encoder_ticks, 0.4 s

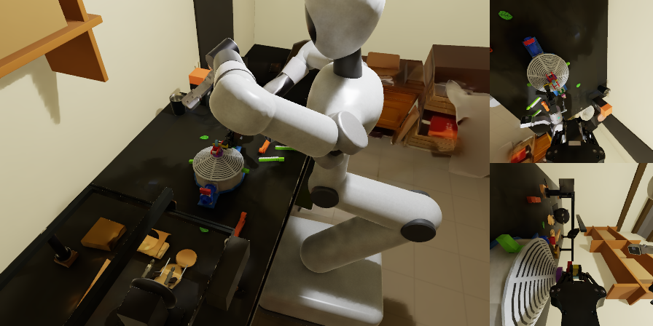R joints 59 52 -101 -93 -39 -21 -36, 388 5 171, 23 97 0, 1 -1 100, 12. L joints -130 26 113 -101 119 -31 41, 412 -37 347, 24 -43 -87, 86 -32 39, 37. Camera 44 879 976, 21 -69 -69, -96 -29 0
2722,2640,904,993,1603,1814,1633,12,571,2349,3338,898,3407,1696,2516,37

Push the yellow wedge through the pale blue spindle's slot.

2724,2633,906,1007,1605,1806,1630,0,571,2349,3338,898,3407,1696,2516,38
